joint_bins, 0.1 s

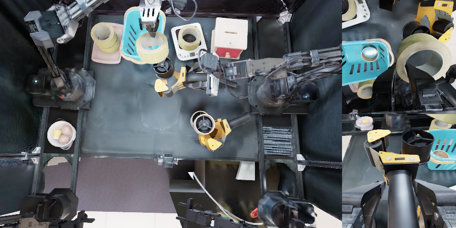R joints 3 -25 42 -20 17 25, -8 -74 232, 4 82 -58, 100 -7 -2, 45. L joints 28 18 -36 -20 109 19, 131 69 311, -30 -10 -95, -95 0 30, 18. Camera -280 -4 959, 18 0 -98, 3 -100 0

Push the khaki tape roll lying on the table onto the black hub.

128 128 128 130 128 126 135 126 128 134 129 124 129 0
